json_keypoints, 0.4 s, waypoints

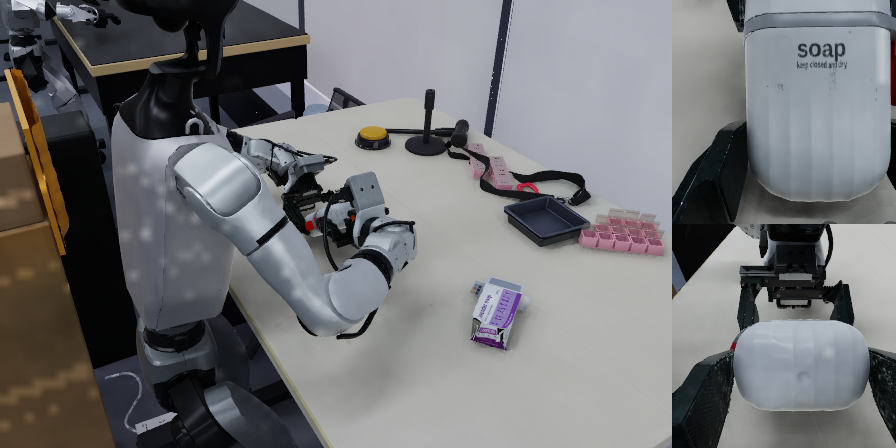R 248 13 79, -3 97 -23, 100 3 -2, 68. L 247 60 36, -1 -94 -34, -100 0 3, 67. Camera -193 -736 612, 43 73 -53, 86 -50 0
{"right": {"points": [252.0, -103.2, 106.5, 204.2, 12.2, 79.6, 291.6, 14.8, 77.8]}, "left": {"points": [247.6, 172.5, 76.9, 203.2, 59.5, 37.3, 290.4, 59.9, 34.6]}}

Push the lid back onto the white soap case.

{"right": {"points": [249.9, -99.6, 104.0, 219.9, 15.6, 76.0, 267.1, 17.6, 73.9]}, "left": {"points": [247.9, 170.3, 77.1, 222.1, 57.3, 38.3, 268.9, 56.7, 37.0]}}
